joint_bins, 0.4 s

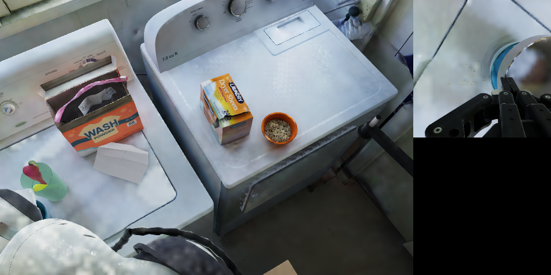R joints 7 12 24 -121 -7 140 90, 516 312 145, 10 8 -99, 81 57 13, 4. Camera 134 -20 1041, 39 -21 -90, -47 -88 0

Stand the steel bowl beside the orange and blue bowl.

124 93 126 90 150 135 124 0
